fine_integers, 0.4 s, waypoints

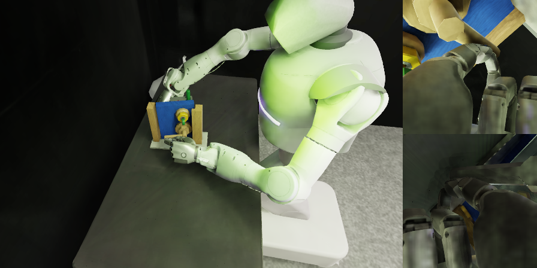R 571 -122 24, -22 36 -91, -97 -17 16, 0, tips -43 -89 190, -42 -92 190, -29 -73 101, -9 -76 96, 11 -84 87. L 532 36 82, 52 -78 -35, 84 54 4, 0, tips -37 93 186, -39 98 187, -23 80 98, -2 81 92, 15 86 84. Camera 364 727 826, 4 -70 -72, -100 -5 0
57054,-12183,2371,-22208,19270,6198,0,-4262,-8854,18954,-4206,-9187,18983,-2907,-7335,10076,-887,-7646,9593,1056,-8448,8702,53166,3585,8158,9680,17229,-6273,0,-3714,9319,18645,-3946,9828,18742,-2308,7986,9813,-226,8107,9240,1495,8578,8401

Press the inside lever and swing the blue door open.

57879,-12094,4347,-22226,19222,6262,0,-4268,-8839,18965,-4233,-9259,19029,-2908,-7337,10075,-889,-7650,9589,1055,-8450,8701,52604,3065,8150,9702,17215,-6309,0,-3748,9290,18664,-3937,9801,18725,-2315,7998,9799,-226,8107,9240,1494,8578,8400
